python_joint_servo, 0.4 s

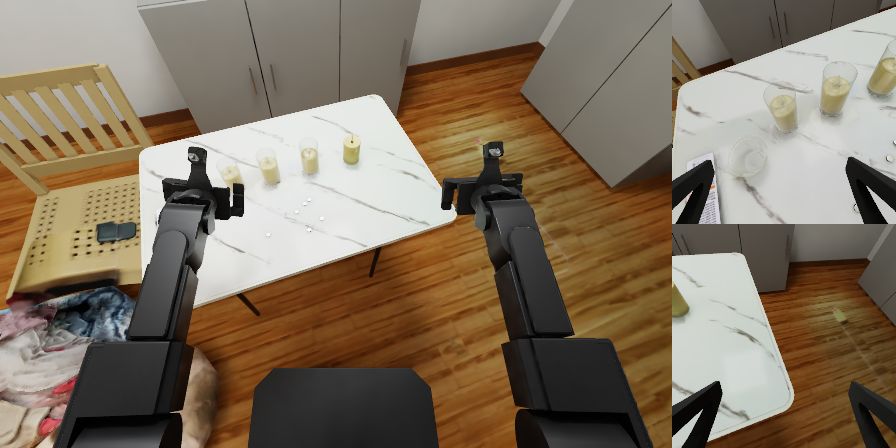R joints -6 8 0 -86 -1 1 34, 613 -264 177, 85 -7 -53, 0 -99 12, 99. L joints 6 -10 1 85 0 0 -35, 605 287 168, 83 12 -55, 3 -99 -17, 99. Torso joints 0. Base. Camera 217 23 686, 50 0 -87, 0 -100 0
right.servo_j([-0.111, 0.140, -0.002, -1.497, -0.018, 0.013, 0.598])
right.gripper.move(0.099)
left.servo_j([0.100, -0.167, 0.010, 1.487, -0.004, 0.001, -0.613])
left.gripper.move(0.099)
torso.move(0.000)
base.move(0.000, 0.000, 0.000)

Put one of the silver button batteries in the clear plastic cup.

base.move(0.020, 0.000, -0.018)
